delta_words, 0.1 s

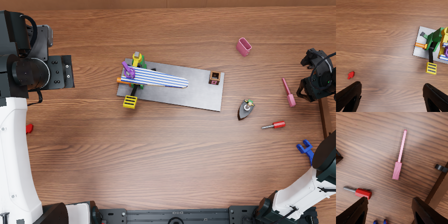R 422 787 340, -14 98 16, 93 7 36, 52. L -261 589 298, -4 88 47, 100 0 8, 69. Camera 912, 0 95 33, 100 0 0

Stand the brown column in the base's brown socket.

R right 38 down 14 away 9 tipnear 3 cw 8 tipright 2 close 1 L right 0 open 1
